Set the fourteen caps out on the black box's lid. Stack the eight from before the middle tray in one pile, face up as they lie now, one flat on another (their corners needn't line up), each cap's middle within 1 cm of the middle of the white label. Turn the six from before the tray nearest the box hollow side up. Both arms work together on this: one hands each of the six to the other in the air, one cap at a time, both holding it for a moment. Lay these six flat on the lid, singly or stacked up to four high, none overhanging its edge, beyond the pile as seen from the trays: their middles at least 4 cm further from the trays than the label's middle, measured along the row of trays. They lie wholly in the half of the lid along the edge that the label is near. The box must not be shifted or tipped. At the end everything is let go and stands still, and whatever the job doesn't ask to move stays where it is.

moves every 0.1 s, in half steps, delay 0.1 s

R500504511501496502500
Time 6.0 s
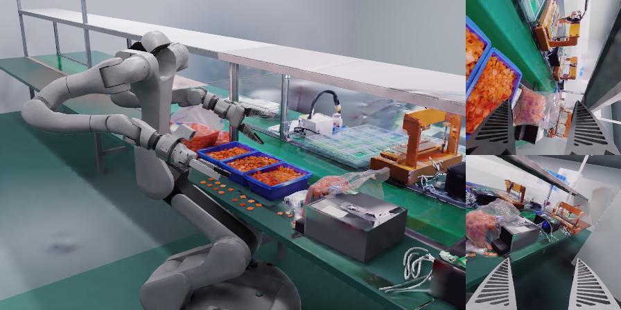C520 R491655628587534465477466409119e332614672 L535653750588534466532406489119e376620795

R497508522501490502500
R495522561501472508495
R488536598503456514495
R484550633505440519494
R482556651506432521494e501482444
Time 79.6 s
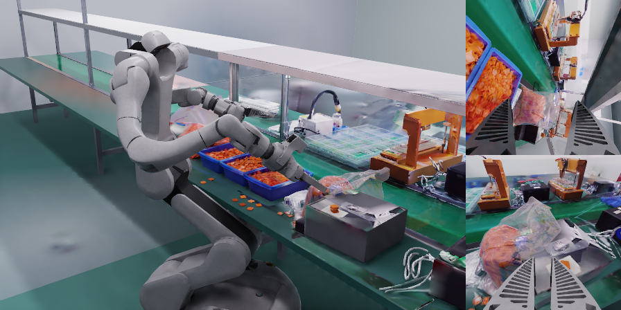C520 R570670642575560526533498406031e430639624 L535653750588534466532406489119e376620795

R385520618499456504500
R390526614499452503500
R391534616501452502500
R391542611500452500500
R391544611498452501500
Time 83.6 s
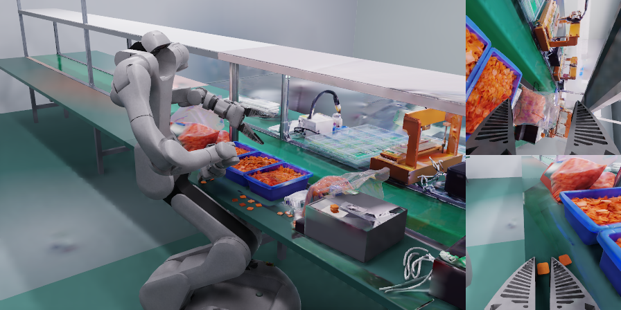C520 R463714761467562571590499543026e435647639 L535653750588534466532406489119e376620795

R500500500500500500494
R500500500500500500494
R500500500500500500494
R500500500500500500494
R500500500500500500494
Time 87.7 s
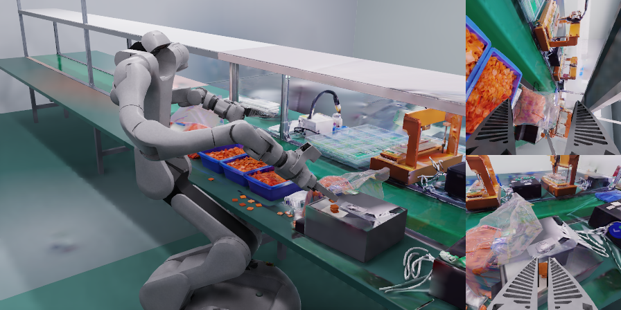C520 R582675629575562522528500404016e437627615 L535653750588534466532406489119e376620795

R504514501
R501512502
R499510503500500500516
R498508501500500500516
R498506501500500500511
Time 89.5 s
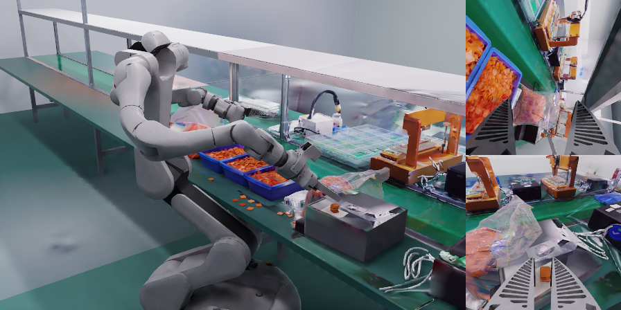C520 R581670631577560521527499404031e434627614 L535653750588534466532406489119e376620795

R405502590499486503500
R387514605499478504500
R381520611499470504500
R381524611499462504500e431498485
R388528615499458503500e442498491
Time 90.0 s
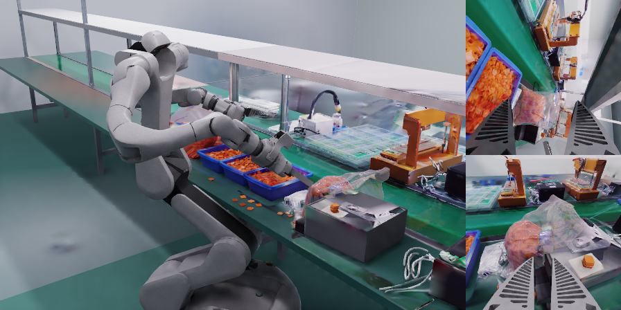C520 R556670657570561537548499412031e419628611 L535653750588534466532406489119e376620795

R394540619499456503500
R398544624501456502500
R404542622501456502500
R404542624501456502500
R406536623500456500500
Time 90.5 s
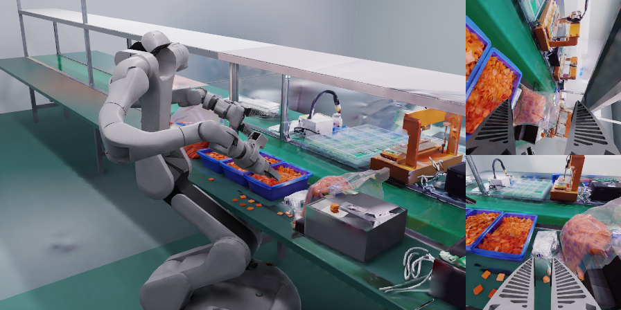C520 R531680688550562561578499437031e411629611 L535653750588534466532406489119e376620795

R409532624500456500500
R411530626502456499500e515538529
R413528625502456499500e520542537
R405534632503456501500
R407530631503456501500
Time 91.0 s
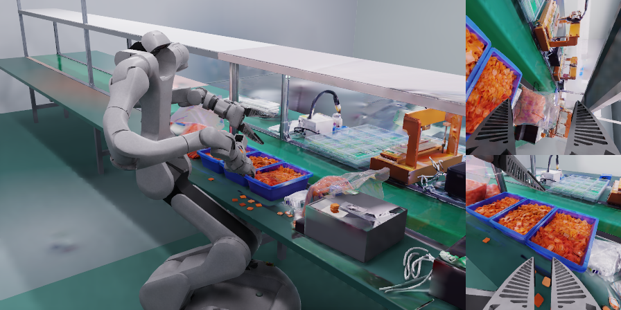C520 R510689716526562574595499468031e413635616 L535653750588534466532406489119e376620795

R414526627502456499500
R418526625501456497500
R418528625501456497500
R416528626502458499500e552540575
R416528626502458499500e551538584
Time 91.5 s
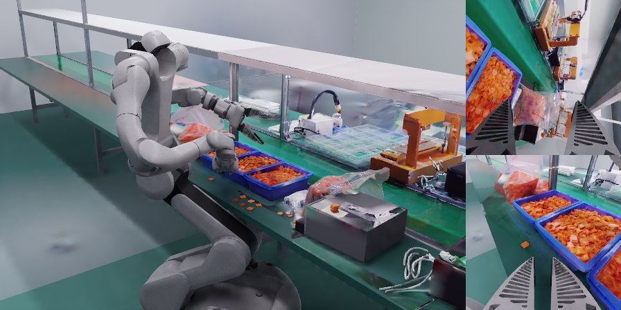C520 R484700750493562578600499509031e424645630 L535653750588534466532406489119e376620795

R426532614502468499500
R443536595502476499500
R467540561500486500500
R487540534
R498528513
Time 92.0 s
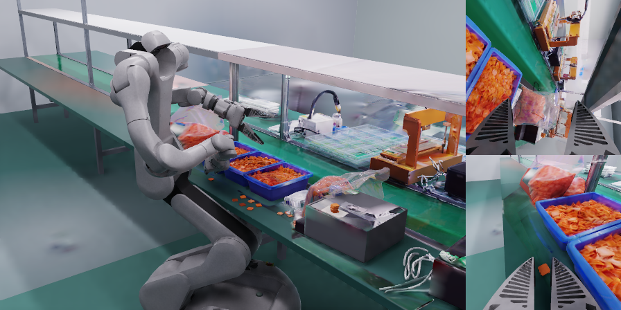C520 R472710769479562576596499527031e431650643 L535653750588534466532406489119e376620795

R498518507
R497510503
R496506501
R496504499
R496504499
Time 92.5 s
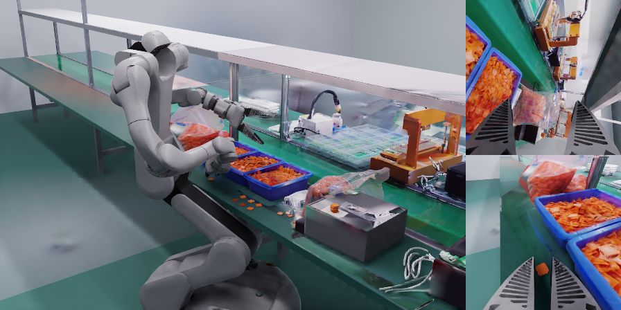C520 R472711770479562576596499527031e431651645 L535653750588534466532406489119e376620795

R498502501
R498502501
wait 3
R499504498
R499508498500504500500
R500510500
R497510499
R499508498
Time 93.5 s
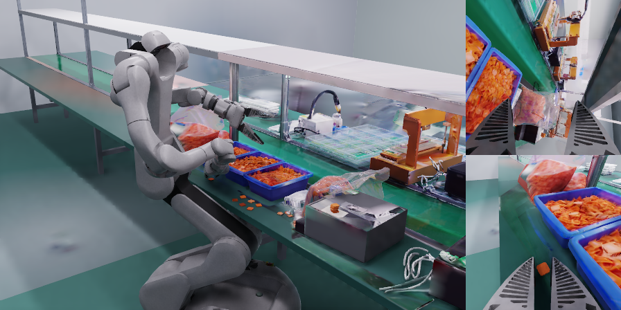C520 R472713770480562576597499526031e430651645 L535653750588534466532406489119e376620795

R500504500
hold
R500502500
R500502500500498500495
R500502500500498500495
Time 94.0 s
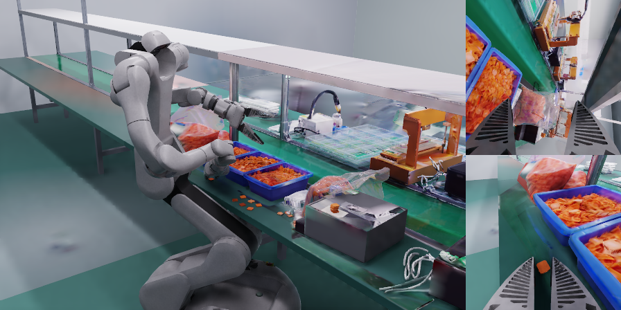C520 R472714770480562576597499526030e430651645 L535653750588534466532406489119e376620795

R500500500500500500494
R500498500500500500494
R501500497500500500495
R501502497500500500494
R501502497500500500494
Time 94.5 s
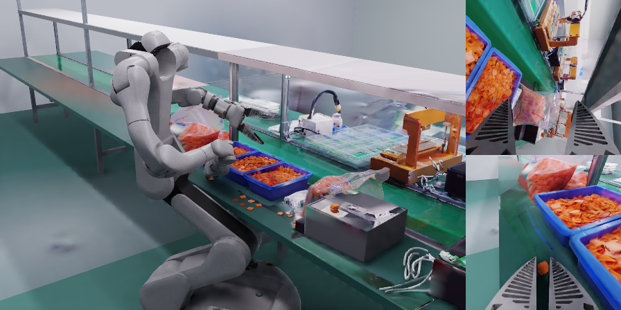C520 R472714770480562576596499526020e430652645 L535653750588534466532406489119e376620795

R500500500500500500494
R500500500500500500495
R500500500500500500495
R500500500500500500507
hold
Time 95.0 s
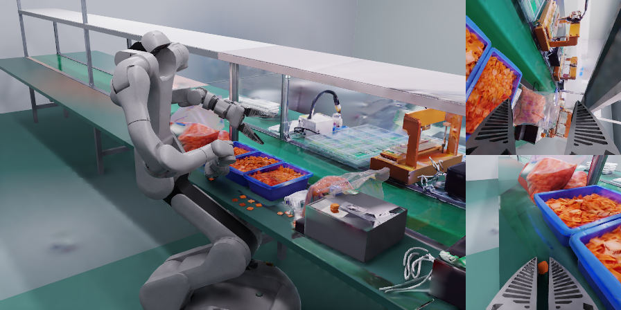C520 R472714770480562576596499526019e430652645 L535653750588534466532406489119e376620795

hold
hold
R500498500500500500514
R500498500500500500513
R502496499500500500509
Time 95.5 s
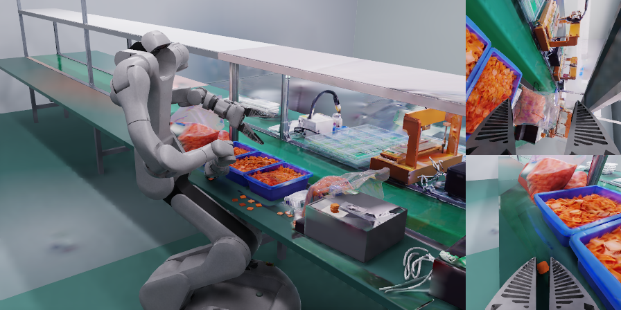C520 R472714770480562576596499526030e430652645 L535653750588534466532406489119e376620795

R502496499
hold
R502498499
R502500499
R502502499
R502502499500500500495
R502500499500500500495
R500498500500500500494
R500498500500500500494
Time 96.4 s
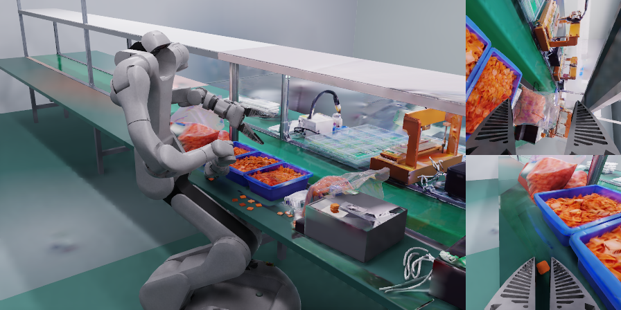C520 R472714770480562576596499526026e430651645 L535653750588534466532406489119e376620795

R500498500500500500495
R500500500500500500494
R500500500500500500494
R500500500500500500494
R500500500500500500495
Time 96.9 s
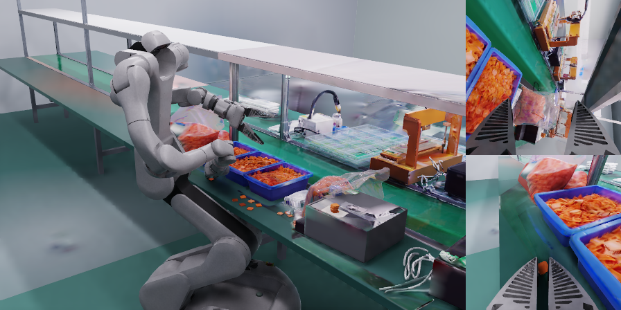C520 R472714770480562576596499526019e430651645 L535653750588534466532406489119e376620795

R500500500500500500495
R500500500500500500507
hold
hold
hold
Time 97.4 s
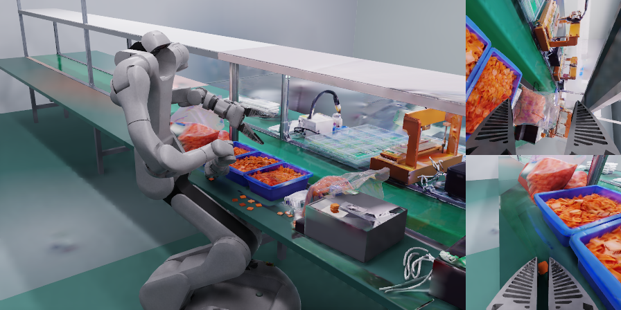C520 R472714770480562576596499526019e430651645 L535653750588534466532406489119e376620795

R500494500500500500508
R499488498
R505470485500502500500
R513454472500504500500
R537446438500516500500
R561446410500528500500
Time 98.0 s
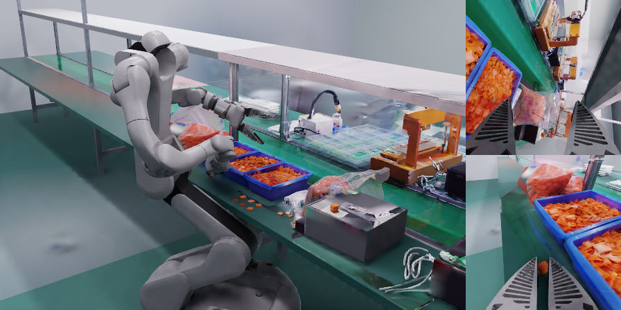C520 R476705764484562577598498522019e427649639 L535653750588534466532406489119e376620795

R576456386501542502500
R579462376501550502500
R577468370499554503500
R575468373499554504500e422482460
R575470373499552504500e429486475
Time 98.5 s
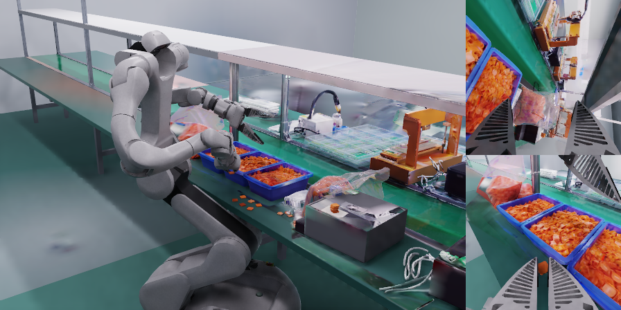C520 R498693736515561578599497483019e416644625 L535653750588534466532406489119e376620795

R567472380500552506500
R572470381499552504500
R574470380499552504500
R576470381501552504500
R577470383501552504500
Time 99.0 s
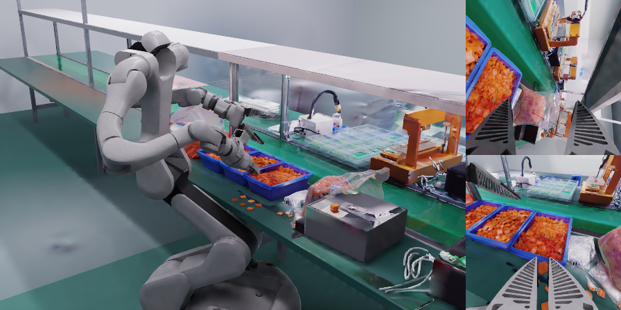C520 R521681703549561562580498440019e406641622 L535653750588534466532406489119e376620795

R578466385501552504500
R582462385501554502500e535540551
R585460387503552501500e556538556
R590456389504548501500
R597464386502538499500
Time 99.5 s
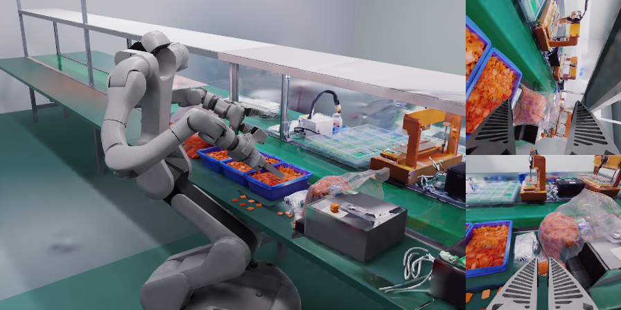C520 R543672671571562533543498410019e413647629 L535653750588534466532406489119e376620795

R602470389502526499500
R610484382501514497500e564450447
R615496382499506498500e556434431
R610502375
R609498378
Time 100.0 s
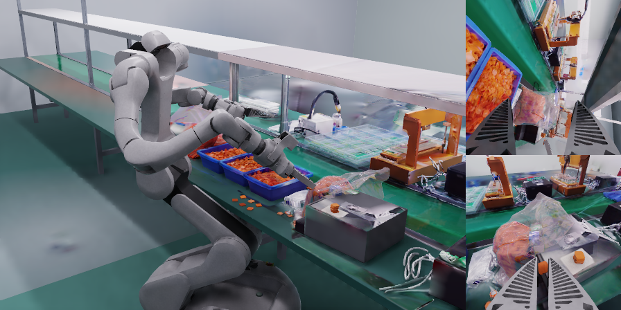C520 R568671645575563523529500404019e429640626 L535653750588534466532406489119e376620795

R581502411
R555504440
R527516473
R512520491
R503516501
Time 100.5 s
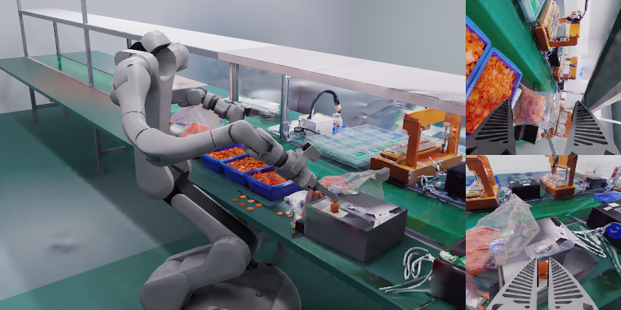C520 R582674628576562521527499404019e439633622 L535653750588534466532406489119e376620795

R499512504
R499512504500498500514
R499510504500498500514
R499508503500500500509
R498506501
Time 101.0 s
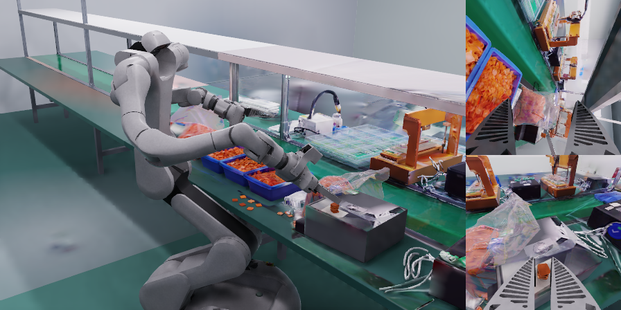C520 R582675628576561522528499404030e439633622 L535653750588534466532406489119e376620795

R498506501
hold
hold
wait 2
R502496499 L495504493501504497500
R502492499 L493508486505510496500
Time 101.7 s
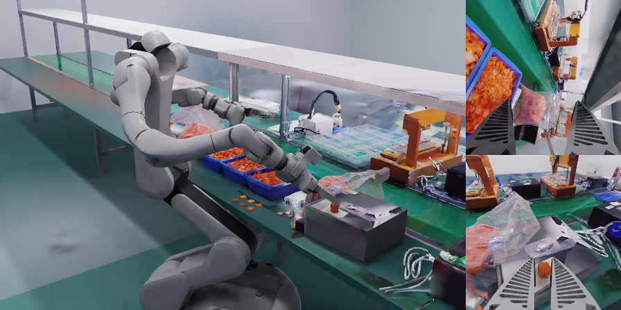C520 R582676629576562522528499404031e439633622 L535653750588533465531406489119e377620798

R498476501504502501500 L475526454513530489495e522486592
R496462499510502503500 L462536424519548481495e539488620
R486462507528506507500 L444554399527564475494
R476466511545512512500 L436560383532572471494
R464482517560516519500 L434560375532576469494
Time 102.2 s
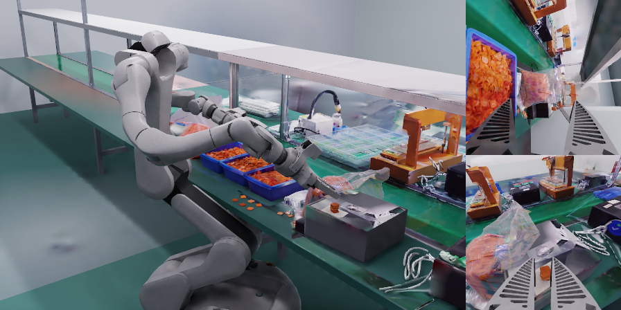C520 R581669628575560527524512404031e440632622 L527661734576528441509406466111e386620815

R456494524569516522500 L436558376531578468494
R454498525574518522500 L438556376531578468494
R454500525574518522500 L442556374531576468494
R457504528567514521500e502504506 L451556377531574468494
R460504529560512519500e496504501 L460554383531572468494
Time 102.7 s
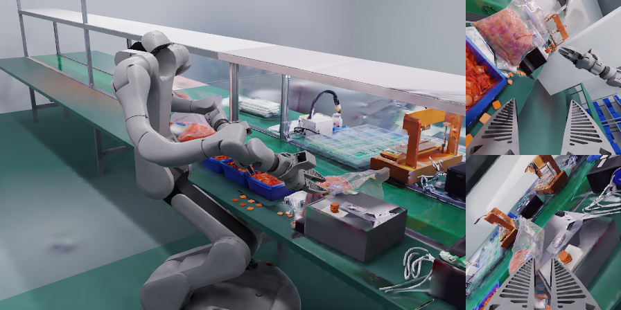C520 R570664634572547551502573431031e444633625 L508679699528535411453424455097e425632830

R472504506537510514500 L471550391530570466494
R482504509522504507500 L480548397528566466494
R493498511511500502500 L490544402526562467494
R496500506e481496483 L495538404524560466494
R498496505e477494477 L500536400524558466494
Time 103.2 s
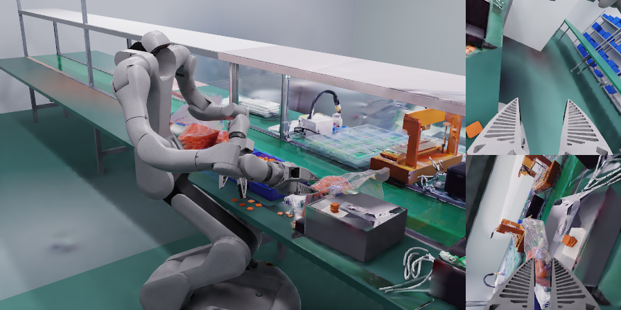C520 R566665637571541557494584447031e444633625 L494695673486555418416449480086e473637815

R501496485 L499532396523558468494
R502492493 L499526390523560468494
R501492502 L498526388522562467494e648404298
Re480494480 L503510408524564466494e620368291
Re476490475 L518494426525566463494
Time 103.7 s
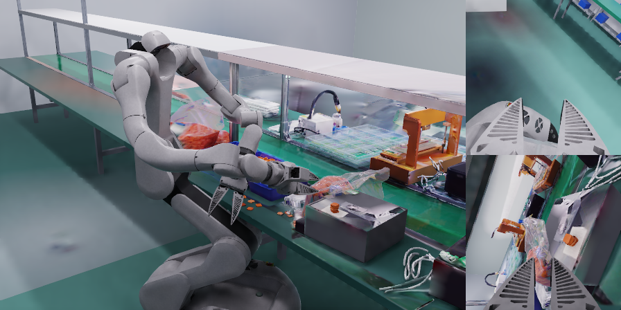C520 R566665636571541557494584446031e441632623 L485709653464576446407468517075e506626779

R501498485 L529470464528568460494
L530456495531570461494
L534450518531568461494
R499502503e480490480 L531452527531568461494
Re477488477 L532464552523556464494
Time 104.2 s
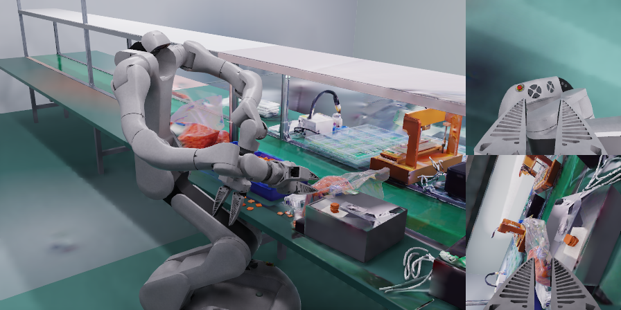C520 R566665637571541557494584447031e439631620 L489706657474596498428482567061e513589737

R502496487 L537474572518546466494
L544492605512532468494e518430521
R499502504 L552498621506522468494e535438549
L560500631502516470494
R499504503e483490483 L555504635501516472494
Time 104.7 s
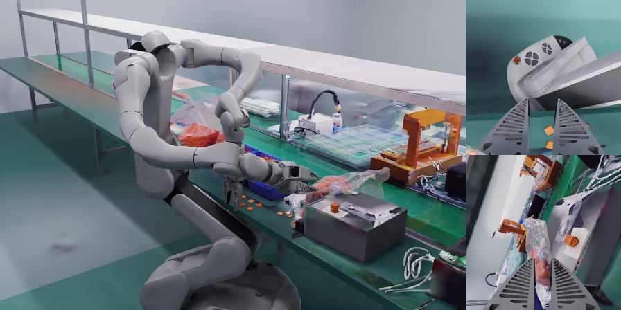C520 R566665635571541556494584446031e437630617 L498705683502599511446492584049e513573736

Re482488481 L552504620501514474494
R502494489 L544502603501512478494
L531500563499508485494
L519498534499504492494e500478506
R499504503 L512496510501500496494e496480495
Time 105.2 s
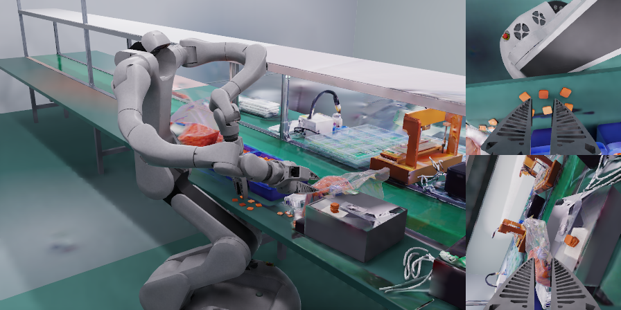C520 R566664635572541556494584446031e435628616 L506706704518598511453499588039e519570747

R498504501 L506494500
hold
hold
hold
hold
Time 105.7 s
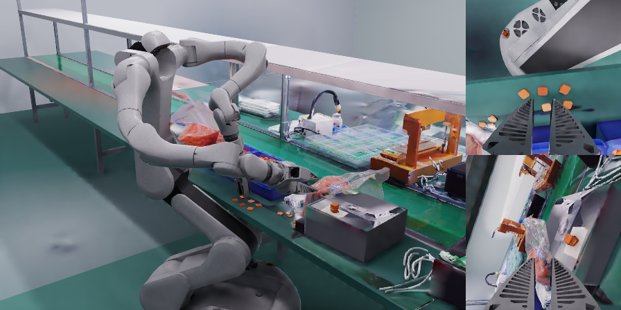C520 R566665635571541556494584446031e435628615 L507706705519598511453499588034e518568746

L502500499500506500500
L502500499500514500500
L495502498500538506500
L492502495501558508500
L494496494502574510500
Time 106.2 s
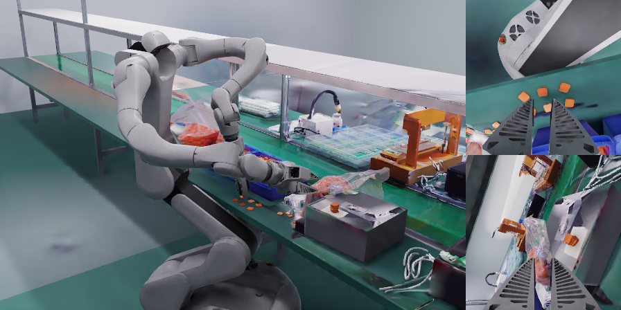C520 R566665635571541556494584446031e435628615 L507707705519598508470498595034e517563746

L494496496502582512500
L495496498504586511500
L499496496504586511500e479448495
L497498492502588512500
L498498494505588513500
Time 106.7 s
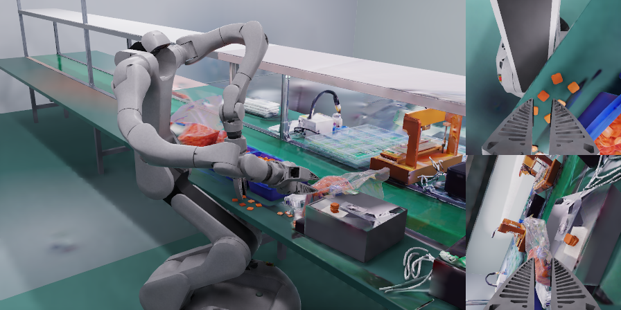C520 R566665635571541556494584446031e435628615 L507707703510599498549497587034e513550746

L498508501504576511500
L501518504503566509500
L501532508505540507500
L500540511504520505500
L495534510501508504500
